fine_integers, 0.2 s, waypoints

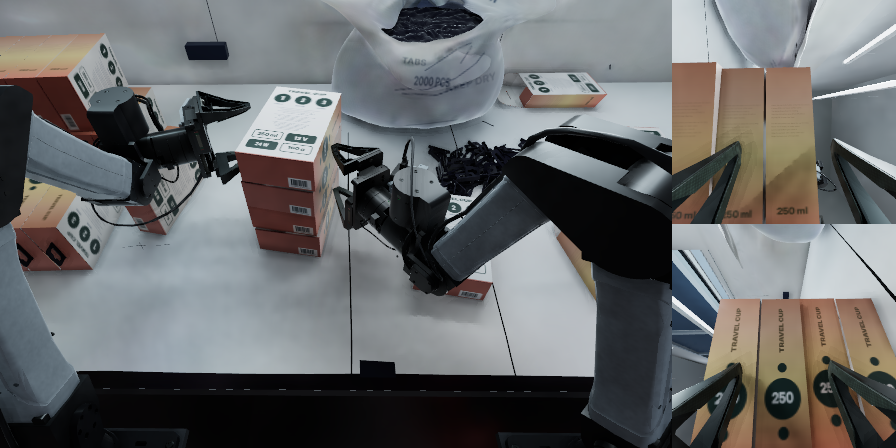R 405 3 136, 82 58 -1, -1 -1 -100, 92. L 441 158 190, 35 -94 0, 1 0 100, 92. Camera -81 0 550, 66 2 -75, 1 -100 -1
40530,322,13575,-14520,7502,-7461,9184,44097,15792,18955,15557,2835,2740,9191

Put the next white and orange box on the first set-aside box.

40495,384,13501,-14544,7484,-7428,9226,44233,15940,19232,15520,2799,2897,9250
